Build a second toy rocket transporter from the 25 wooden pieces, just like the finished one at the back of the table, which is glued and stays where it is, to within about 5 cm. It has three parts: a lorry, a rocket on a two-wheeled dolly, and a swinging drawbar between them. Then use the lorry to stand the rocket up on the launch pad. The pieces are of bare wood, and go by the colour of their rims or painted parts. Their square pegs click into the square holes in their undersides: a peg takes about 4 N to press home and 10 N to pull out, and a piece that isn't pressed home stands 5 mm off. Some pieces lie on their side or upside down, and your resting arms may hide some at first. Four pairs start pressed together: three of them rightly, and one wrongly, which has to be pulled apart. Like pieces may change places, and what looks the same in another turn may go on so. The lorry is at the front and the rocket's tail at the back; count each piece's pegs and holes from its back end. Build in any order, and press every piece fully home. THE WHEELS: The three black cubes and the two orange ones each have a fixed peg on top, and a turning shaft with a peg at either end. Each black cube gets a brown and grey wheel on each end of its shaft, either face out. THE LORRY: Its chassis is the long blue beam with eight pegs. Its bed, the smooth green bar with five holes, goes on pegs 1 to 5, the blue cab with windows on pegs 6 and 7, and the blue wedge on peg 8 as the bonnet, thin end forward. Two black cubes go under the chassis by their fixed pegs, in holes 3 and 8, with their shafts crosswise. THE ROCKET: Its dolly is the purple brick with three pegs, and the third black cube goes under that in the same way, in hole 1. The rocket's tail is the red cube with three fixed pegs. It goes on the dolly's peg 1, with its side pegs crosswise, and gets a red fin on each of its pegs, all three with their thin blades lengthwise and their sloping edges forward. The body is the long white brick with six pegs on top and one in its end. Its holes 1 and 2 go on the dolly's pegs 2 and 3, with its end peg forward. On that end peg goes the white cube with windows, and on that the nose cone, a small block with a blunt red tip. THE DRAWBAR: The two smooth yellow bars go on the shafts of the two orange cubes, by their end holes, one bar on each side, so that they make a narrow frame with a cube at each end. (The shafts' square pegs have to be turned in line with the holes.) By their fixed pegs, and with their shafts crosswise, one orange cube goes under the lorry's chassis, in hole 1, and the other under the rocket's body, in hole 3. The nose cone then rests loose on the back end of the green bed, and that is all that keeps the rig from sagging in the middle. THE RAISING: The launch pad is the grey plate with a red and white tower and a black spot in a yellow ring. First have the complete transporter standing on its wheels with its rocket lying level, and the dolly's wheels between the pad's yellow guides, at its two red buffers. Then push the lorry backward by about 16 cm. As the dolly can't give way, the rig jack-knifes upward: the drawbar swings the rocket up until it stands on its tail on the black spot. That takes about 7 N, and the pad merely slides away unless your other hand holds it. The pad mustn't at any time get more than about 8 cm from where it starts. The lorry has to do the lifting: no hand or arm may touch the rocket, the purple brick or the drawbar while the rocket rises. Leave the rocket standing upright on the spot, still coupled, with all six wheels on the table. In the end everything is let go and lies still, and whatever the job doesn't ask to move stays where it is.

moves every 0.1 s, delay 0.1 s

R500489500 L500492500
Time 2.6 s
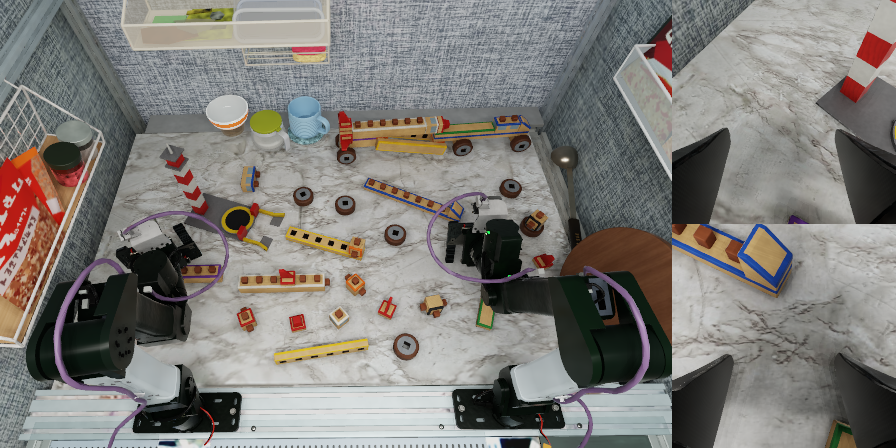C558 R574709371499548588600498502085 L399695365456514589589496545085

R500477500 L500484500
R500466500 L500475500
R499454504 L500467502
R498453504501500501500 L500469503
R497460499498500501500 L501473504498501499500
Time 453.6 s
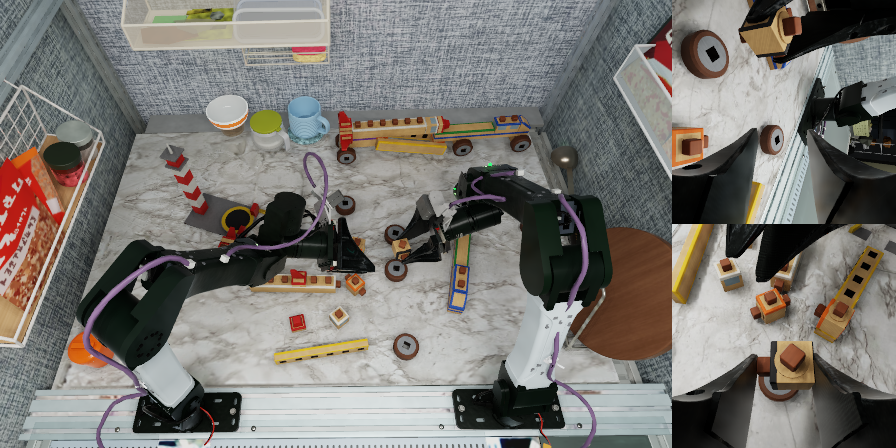C558 R529689351407528478475494597043 L515685342594532512534413465040

R500504495495498498490
R500504495495498498490
R500504496495498498490
R500504496495498498490
R500504496495498498490
R500504496495498498490
R500504496495498498490
R500503496495499499490
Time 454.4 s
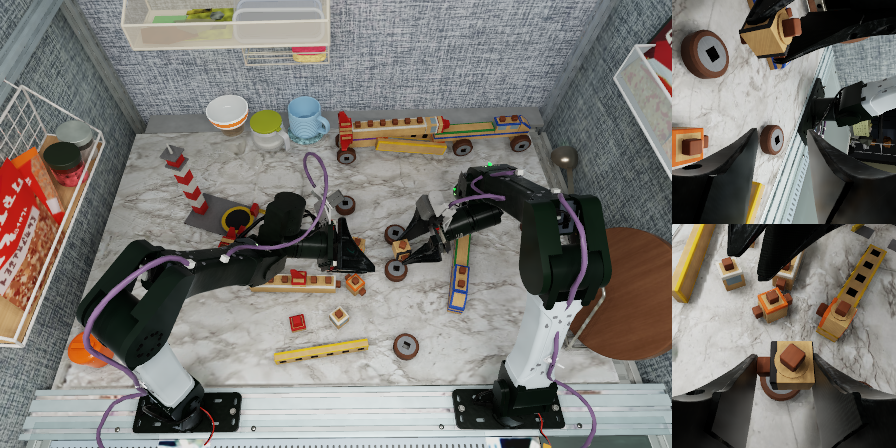C558 R530690351407528477475495597043 L515685342594532512534413465040

R500502496497499499490
R499500497
R499499498
R499499498
R499499498
R499499499
R499499499
R499499499
R499499499
R499499499
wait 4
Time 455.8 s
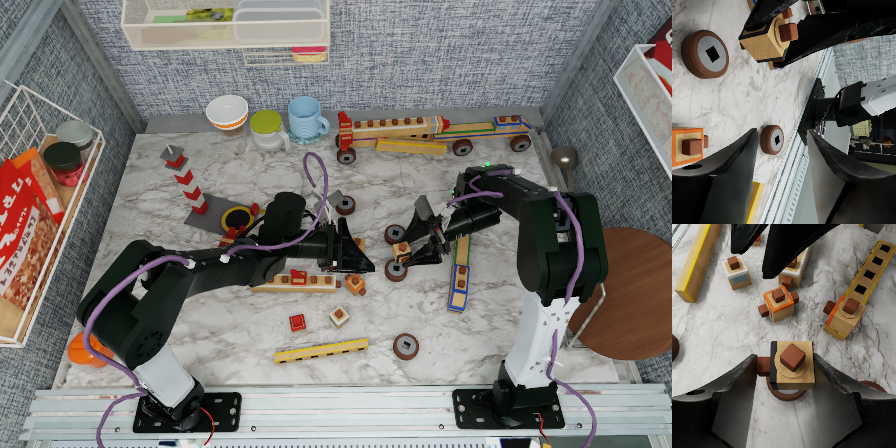C558 R530690350408529475474499596043 L515685342594532512534413465040

hold
hold
R500500500
R501500501
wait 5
R501501500500499492490
R501502500500498484490
R501503501501499477490
R500500504504502474490
R502498506507507474490
R504499509507511475490
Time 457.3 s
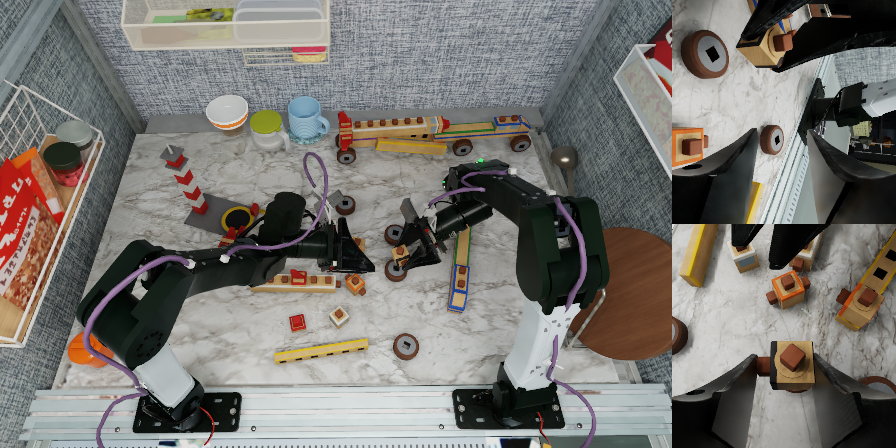C558 R529692349416546472470504595043 L515685342594532512534413465040

R505503509507515478490
R505508508506518480490
R505509508506520482490
R503506510508522485490
R502503513510524488490
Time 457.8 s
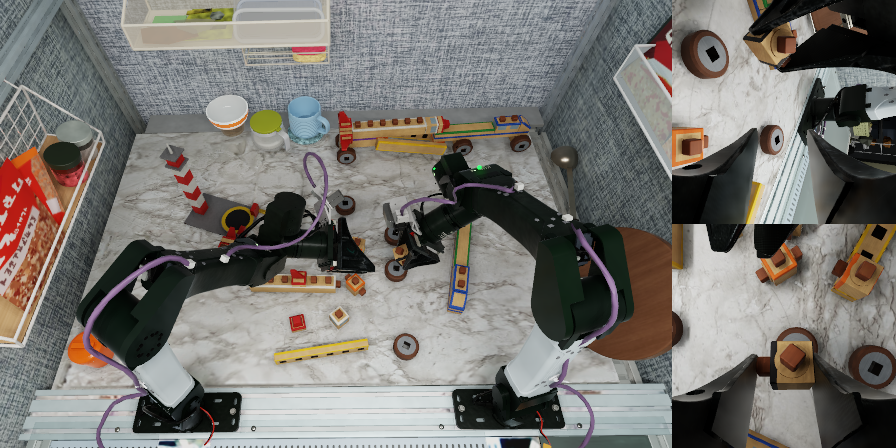C558 R530692349428568485483503598043 L515685342594532512534413465040

R502502514512525491490
R501501515512526494490
R501500517513527497490
R500498519514528500490
R499497519515528503490
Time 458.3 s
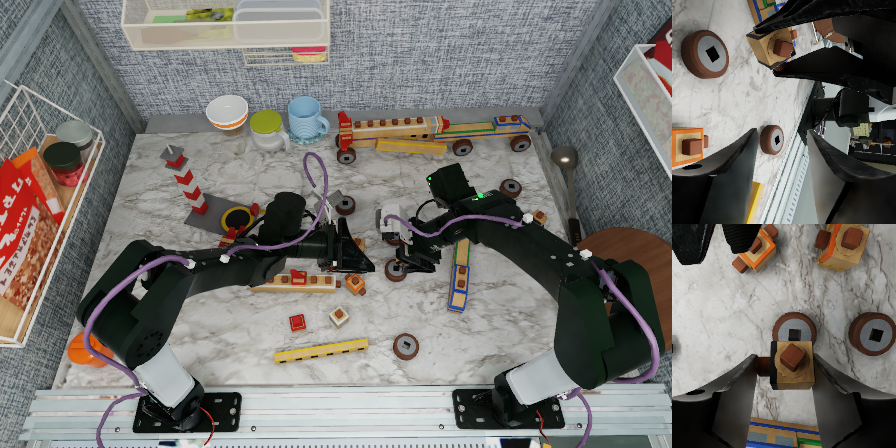C558 R531694348437577511509494599043 L515685342594532512534413465040

R498495520515528506490
R497493521516528508490
R496491522516528511490
R496489522516527513490
R496487522516527515490
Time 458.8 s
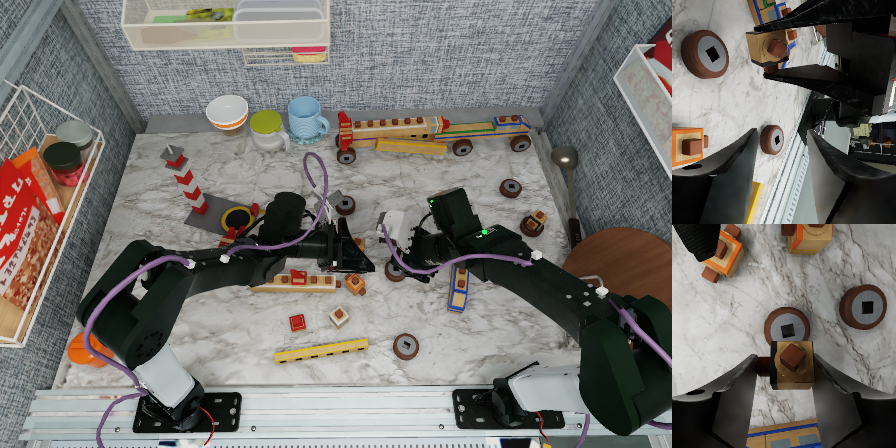C558 R532696348441574533533485593043 L515685342594532512534413465040

R495485523517526517490
R495484522517525519490
R495482522517525520490
R495480522516524522490
R494478521517523524490
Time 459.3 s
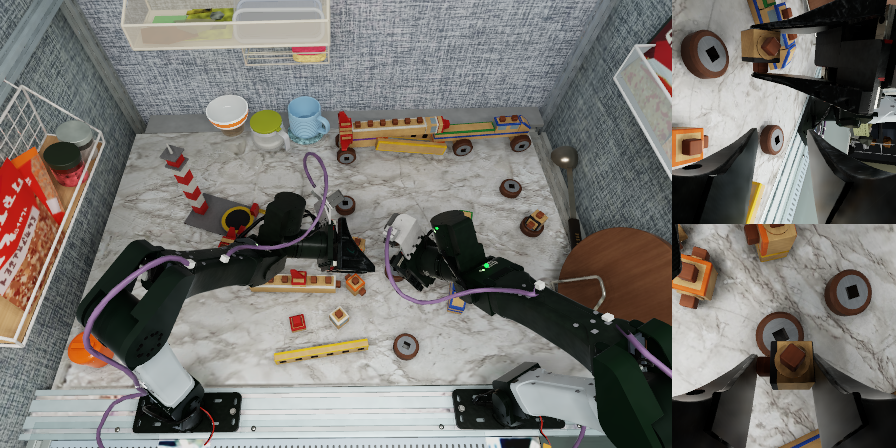C558 R532698349445564554557482580043 L515685342594532512534413465040

R494477520517521525490
R495476519517520525490
R495473519516519526490
R495471518516518526490
R495471517516516525490
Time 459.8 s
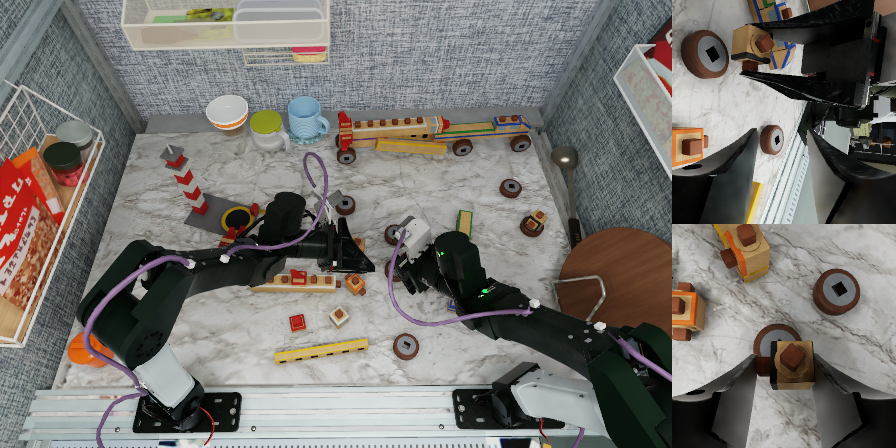C558 R532699351447550569574487566043 L515685342594532512534413465040

R495473515515514524490
R495478513513511520490
R495483511512509517490
R495486509510507514490
R496487507510506512490
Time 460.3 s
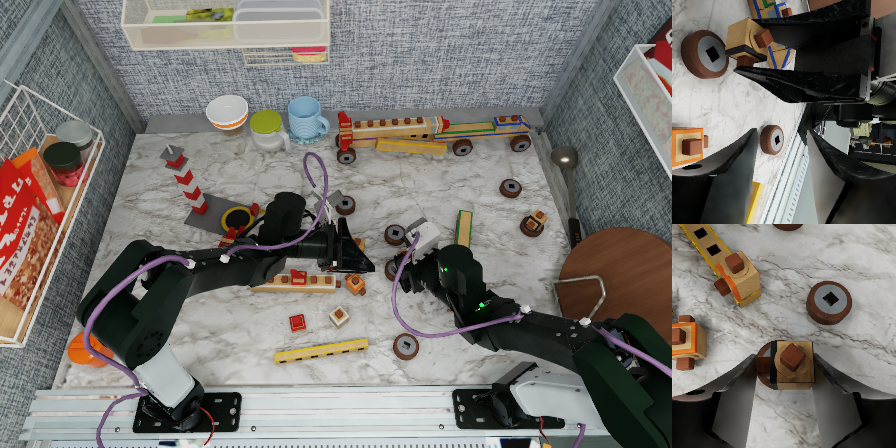C558 R531699353449538577582495557043 L515685342594532512534413465040

R497487507509505511490
R497487506509504510490
R497488505509504509490
R497488504508504509490
R498486505508504508490
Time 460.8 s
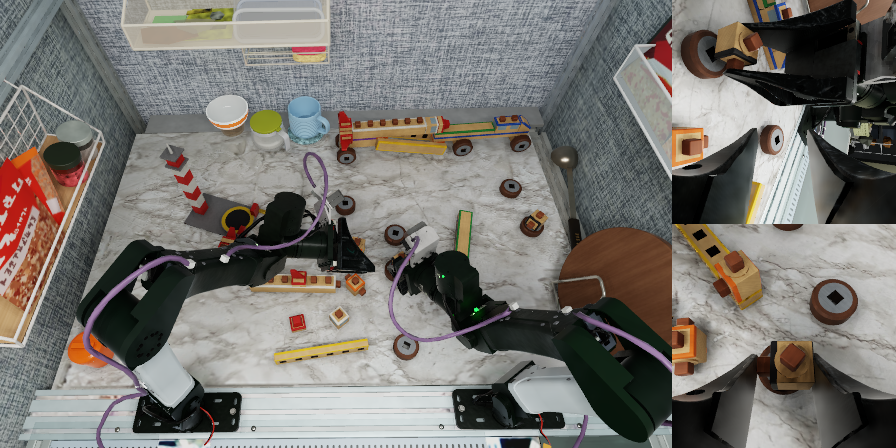C558 R530701353449535578583496556043 L515685342594532512534413465040

R499484505508504508490
R500484505507504508490
R500484504507503508490
R500485504507503508490
R500485504507503508490
